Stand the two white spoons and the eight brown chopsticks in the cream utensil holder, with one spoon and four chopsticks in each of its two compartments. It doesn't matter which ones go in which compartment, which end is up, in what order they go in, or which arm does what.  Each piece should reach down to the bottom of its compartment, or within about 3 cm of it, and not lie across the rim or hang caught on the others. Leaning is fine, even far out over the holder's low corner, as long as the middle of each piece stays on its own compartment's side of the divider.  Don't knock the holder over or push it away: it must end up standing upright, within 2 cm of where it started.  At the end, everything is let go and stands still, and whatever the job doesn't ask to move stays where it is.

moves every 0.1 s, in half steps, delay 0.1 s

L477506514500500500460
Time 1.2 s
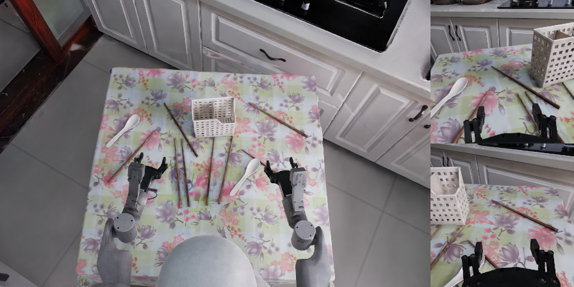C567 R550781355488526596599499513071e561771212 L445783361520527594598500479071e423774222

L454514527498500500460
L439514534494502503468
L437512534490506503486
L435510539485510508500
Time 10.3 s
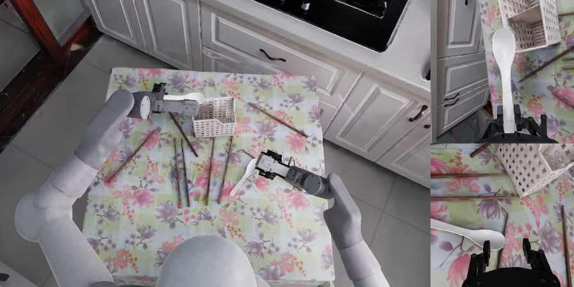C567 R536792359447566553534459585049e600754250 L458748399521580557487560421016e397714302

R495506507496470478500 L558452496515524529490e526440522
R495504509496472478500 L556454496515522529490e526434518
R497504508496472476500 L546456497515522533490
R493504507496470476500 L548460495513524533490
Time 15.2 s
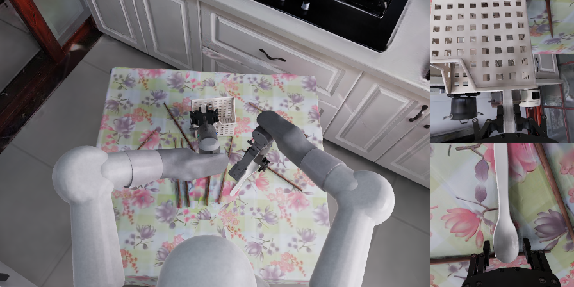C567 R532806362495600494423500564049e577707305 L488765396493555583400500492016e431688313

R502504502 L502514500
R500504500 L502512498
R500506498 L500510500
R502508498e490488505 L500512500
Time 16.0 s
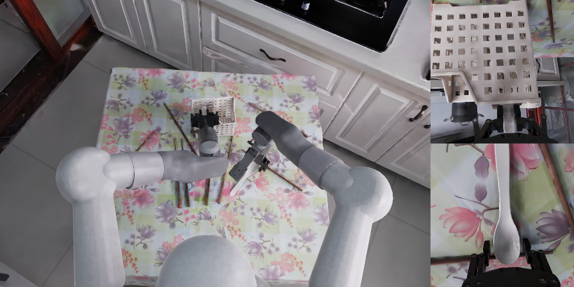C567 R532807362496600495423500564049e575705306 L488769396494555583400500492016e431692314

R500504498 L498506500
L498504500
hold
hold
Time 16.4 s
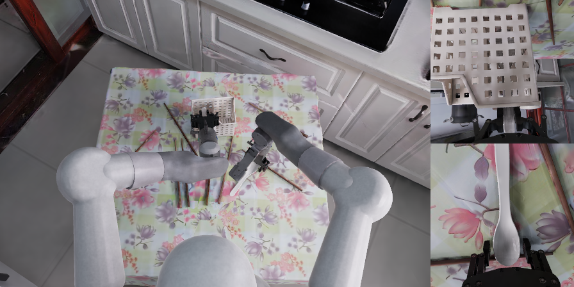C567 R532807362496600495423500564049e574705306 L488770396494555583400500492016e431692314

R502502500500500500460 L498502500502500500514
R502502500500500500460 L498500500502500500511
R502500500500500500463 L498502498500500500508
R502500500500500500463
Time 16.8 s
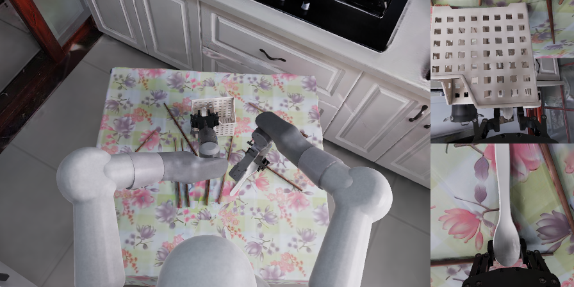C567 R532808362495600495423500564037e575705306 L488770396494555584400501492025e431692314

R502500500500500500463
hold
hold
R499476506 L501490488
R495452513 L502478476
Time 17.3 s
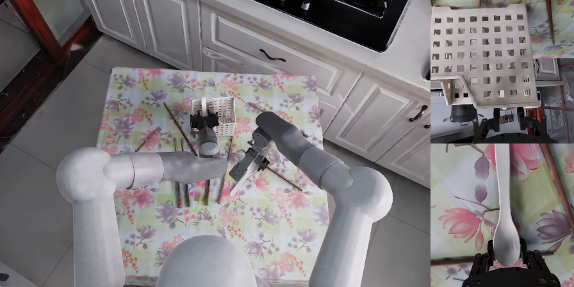C567 R533807362496600494423500564037e575704306 L488770396494555584400500492025e430692314

R493432527508496501490 L501478474
R495430535514492501490 L500486476498502500500
R499438528514494501490 L500492480
R495440531520490500490 L498500480496502500500
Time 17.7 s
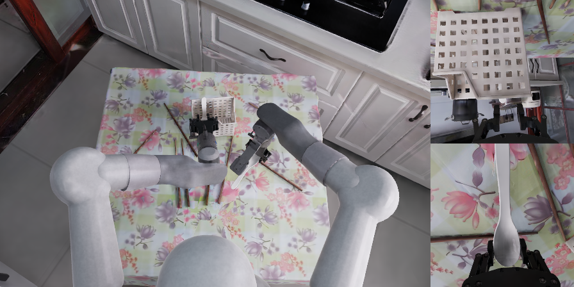C567 R532795367496600500421497561037e576698305 L487767390494555583400500493025e429689313

R493436535526486499490e513446485 L496510476
R493444527520488500490e509452487 L496510478496502500500
R497442528522486498490 L496516482492502501500
R491438533526484499490 L494524482488502501500e496492496
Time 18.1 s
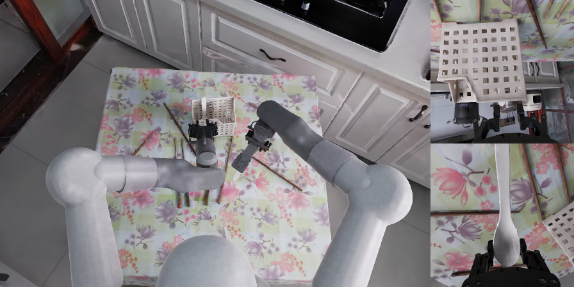C567 R531784373496599515416488552037e578690303 L486769386495558581400499494025e427689313

R490448525520488500490 L497520486490504499500e498492496
R486448523520486500490 L495520488488504501500
R481440530526480499490 L492530485484504502500
R486454521520486500490 L495520492490502499500
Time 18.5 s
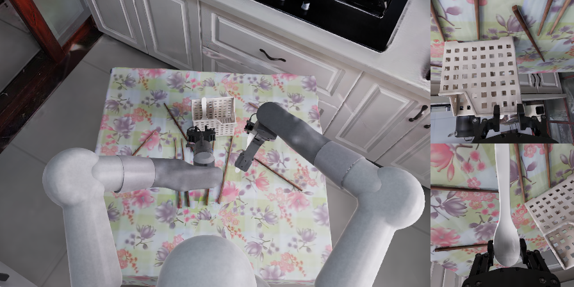C567 R529773379494595531410481540037e581685300 L485774383496565576400498496025e426688312

R484454518520484500490 L495524492486498499500
R476442526526478499490 L495534488480498500500
R484460518516486500490e513496491 L497522494488500499500
R481462514516484502490e515500490 L496522496488498499500
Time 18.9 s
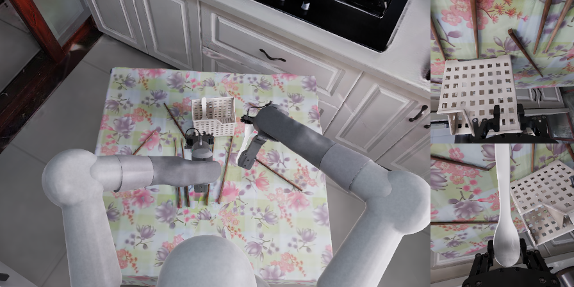C567 R526764384490589545406477524037e584681297 L484780380496573568400497496025e425690313

R476452520524478502490 L495532492482496500500
R470442523528474501490 L495534490480492500500
R470444521528472501490 L497534490480492498500
R472450519526472501490 L497530492482490498500
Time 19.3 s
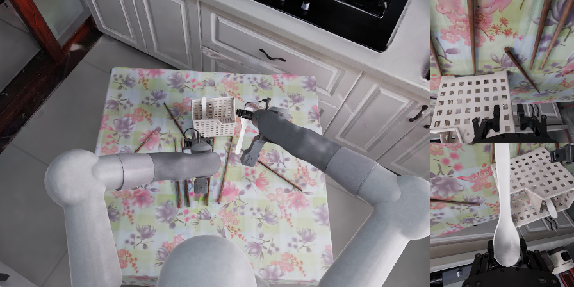C567 R521754388481580557404474504037e587680294 L482787379493581558400497492025e425693313

R472452517526472501490 L497526494484488498500
R471456515524472502490 L499522494484488498500
R473460515524472504490 L500522496483486496500
R475462514524472504490e519516492 L502518498485484495500
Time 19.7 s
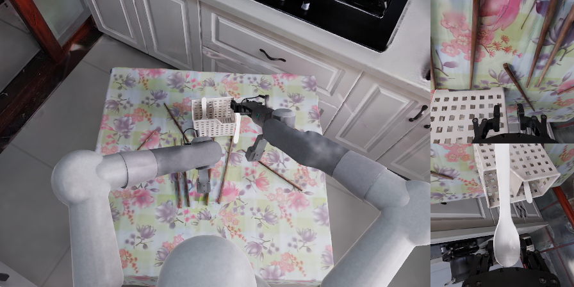C567 R515744392466567566406475478037e590680292 L481792377490588546401497484025e427696314

R477466512524472504490e518520494 L500516496485484495500
R475470511525472506490 L502514496485484493500
R479470514525474506490 L502512498487484493500
R481474512523472506490 L502510498487484495500
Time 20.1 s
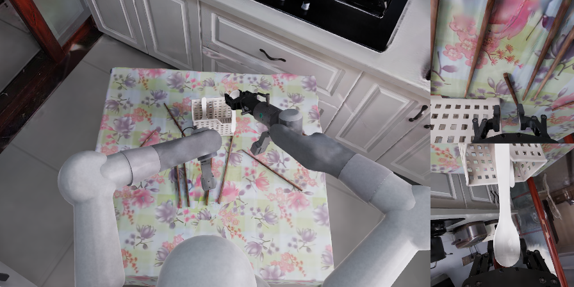C567 R509737395450553568414479453037e593683290 L480796376488593535404498472025e429700315

R483476512523472506490 L502510498487482495500
R487480513523472508490 L504508500489482493500
R487484511521474508490 L504506498491486493500e510498501
R497494508512486503490 L504504500495492494500e510492501
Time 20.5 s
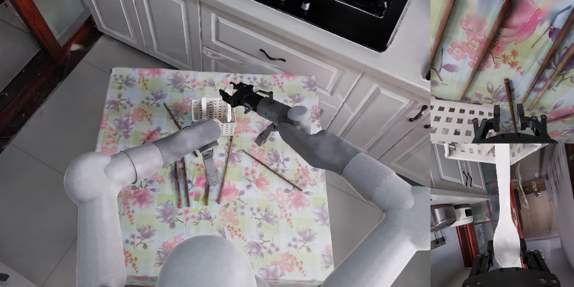C567 R505732396433538563428485432037e594686291 L479798375488596525408499460025e431703315

R493494509515484505490 L500500504498492496500
R489488507521476508490 L500502500496490496500
R497498508513484505490 L502502500496492496500
R499500508513482505490 L504504500498494496500
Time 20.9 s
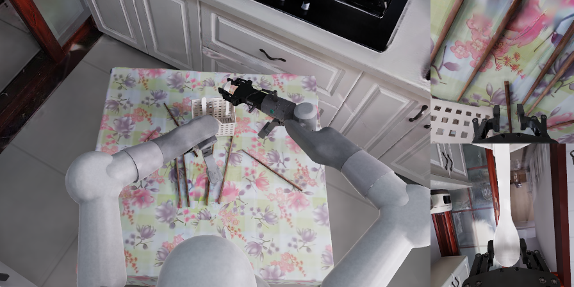C567 R504731398423529557439492421037e593690293 L479799375489597521411500454025e432703315

R495494509521474508490 L504506500498496498500
R503502512519476508490 L502506498498496498500
R505506510517480508490 L502504498e508492501
R505506508511488505490 L502504500e508490501
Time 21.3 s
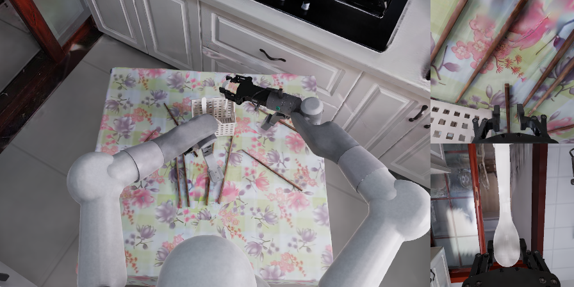C567 R504730399413517545454500411037e590695297 L479800375490598519413500451025e432703316

R503506506504494502490 L500502502
R498498502
R496496502
R496496500
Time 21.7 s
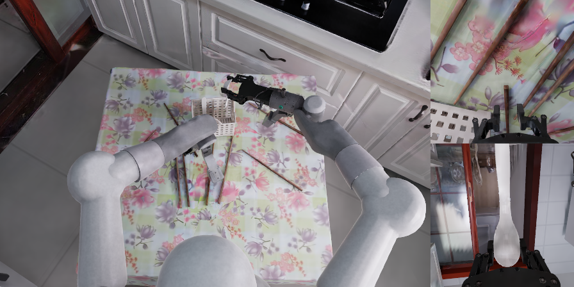C567 R505732399411515542458502409037e588698298 L479801375490598519413500451025e433703316

R496496500
R498496500
R498496500
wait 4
R500524500 L500508502500500500493
R500548498 L500516502500500500493
R500570496 L498520500
R502574496502500500490 L498520500
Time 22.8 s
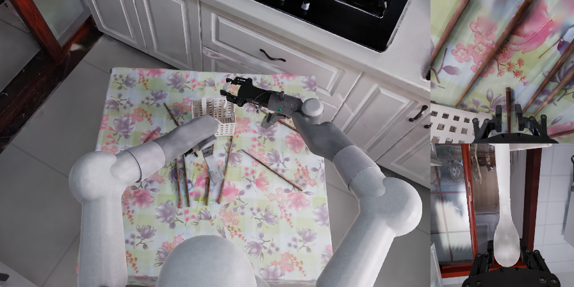C567 R504736399410514542458503409037e587701299 L479802375490598519413501451020e433704316

R502574496 L498518500
R502574496 L498516500
R500568496 L498514500
R500564496 L498512500
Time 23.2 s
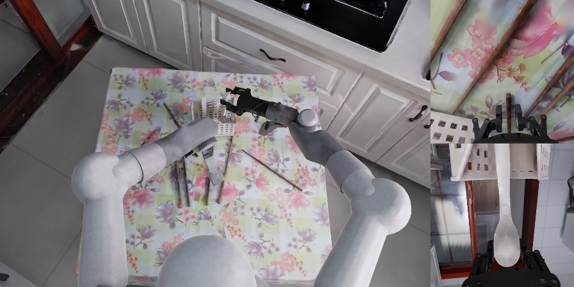C567 R505750399410513542458504409037e585708301 L479806375490598519413501451019e434705316

R502558496 L498512500
R502554496 L498510500
R502546496502500498490 L498510500
R500540496 L498508500
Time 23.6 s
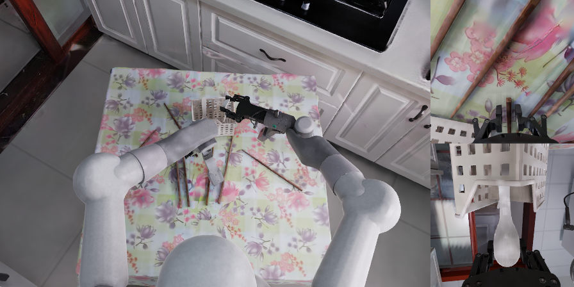C567 R505760398410513542458504409037e582714302 L479808375490598519413501451019e434707316

R500526498 L498506500
R500520498 L498506500
R502522498 L498506502
R502518498 L498506500
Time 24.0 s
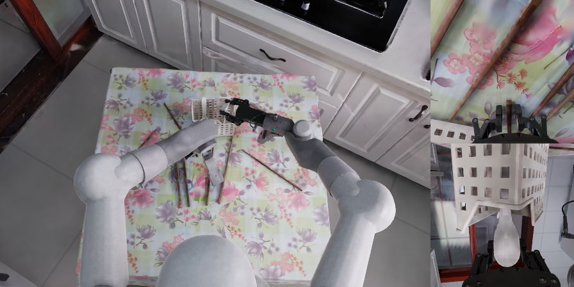C567 R505765398410513542458505409037e581717302 L479809375490598519413501451019e435707316

R500514498 L498506500
R500514498 L498506500
R500516498 L498508500
R500514498 L498508500
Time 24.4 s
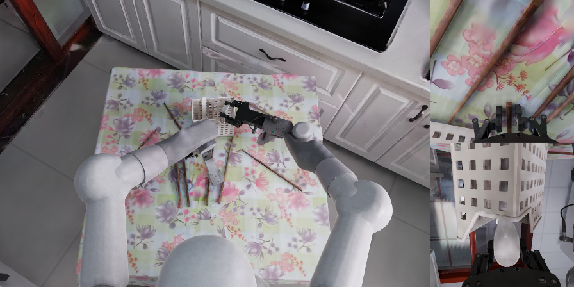C567 R505768398410513542458505409037e580718302 L479810375490598519413501451019e435708316

R500512500 L498508500
R500514500 L498506500
R500512498 L498508500
R500510498 L498510498
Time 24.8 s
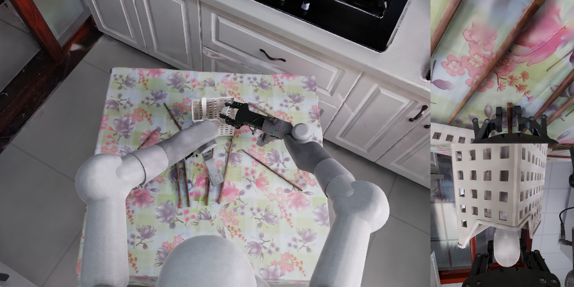C567 R505770398410513542458505409037e579720303 L479810375490598519413501451019e435708316

R500506500 L498510496
L498508496
L498508496
L498510496
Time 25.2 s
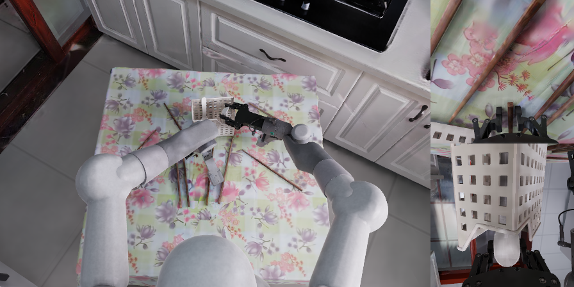C567 R505771398410513542458505409037e578721303 L479810376490598520413501451019e435708316

L498510496
L498508496
L498508496
L498510496
R500500500500500500514 L497510494498500500482
R500500500500500500511 L497508494498500500482
R500500500500500500509 L498506496498500500491
L498504496498500500495
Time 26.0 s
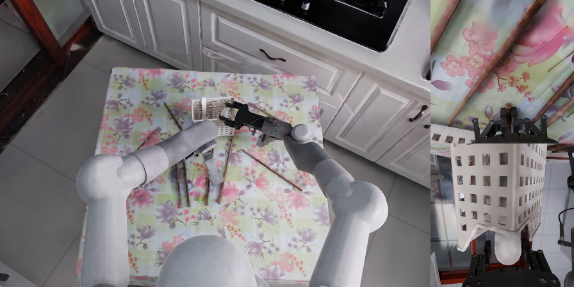C567 R505771398410513542458505409046e578721303 L479810376490598519413501451007e435709316

L498504496498500500495
L498504496498500500495
L498504496
R519496490 L495480494
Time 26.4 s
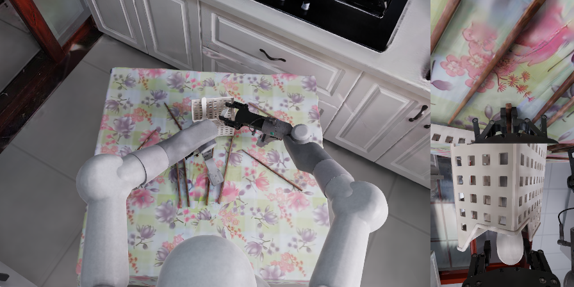C567 R505771398410513542458505409047e579720302 L479811376490598519413501451007e435708316

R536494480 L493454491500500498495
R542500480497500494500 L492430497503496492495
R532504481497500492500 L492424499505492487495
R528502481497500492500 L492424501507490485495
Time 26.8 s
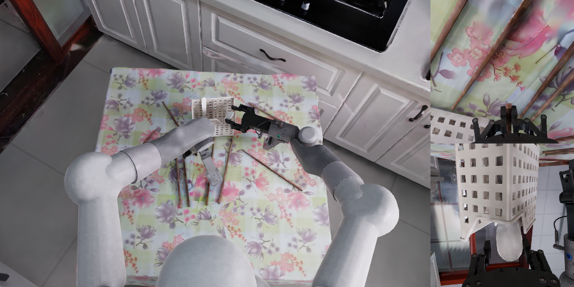C567 R510771394410515542458505409047e584718300 L478802374494598519414504450005e429702315

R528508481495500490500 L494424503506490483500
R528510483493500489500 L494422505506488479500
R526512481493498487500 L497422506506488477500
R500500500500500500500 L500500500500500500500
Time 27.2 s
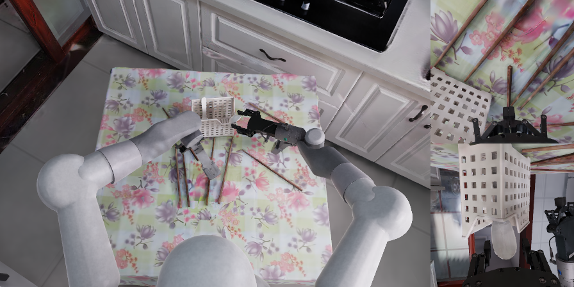C567 R515773390412523540459504409047e588714298 L477787373505597523419517443000e419695312

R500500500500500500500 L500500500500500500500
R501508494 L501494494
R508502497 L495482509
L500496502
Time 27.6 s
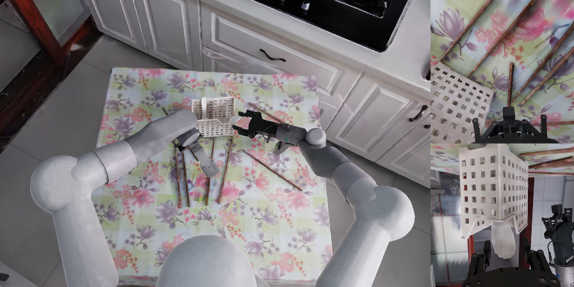C567 R516773390412524540460504409047e589713298 L477785373506597523420519443000e416694311

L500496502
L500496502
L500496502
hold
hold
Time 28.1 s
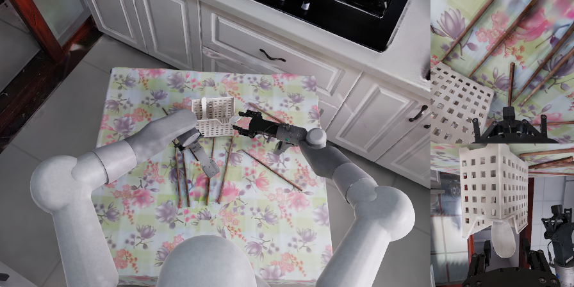C567 R516773390412525540460504409047e590712297 L477785373506597523420519443000e416694311

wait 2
R523500488 L502512500500500500519
R548498475500500498500 L502524502500500502519
R559510470495502488500 L502532502498502504515
R557520468490504481500 L502532502
R549530469487506475500 L502528502498502504500
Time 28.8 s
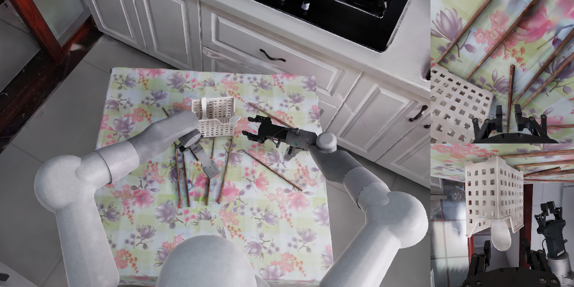C567 R525775384414531540459503409047e595709293 L478789374505597523420518443019e418696312

R545538469485508469500 L502526502499502506500
R531542471483506468500e524480476 L504522500499502506500
R522544474485506467500e518490480 L502520498497502506500
R506542479485508471500 L500518500497504506500
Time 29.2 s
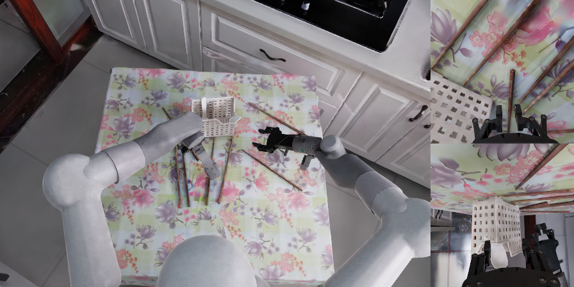C567 R534785378426556538456503410047e600703289 L478793374502598522419515443019e421698313

R496542478483508472500 L500516500499504506500
R493522489490502483500 L500510500
R489516491490502483500 L500510498498502504500
R491526491485506471500e485498516 L498512500499502506500
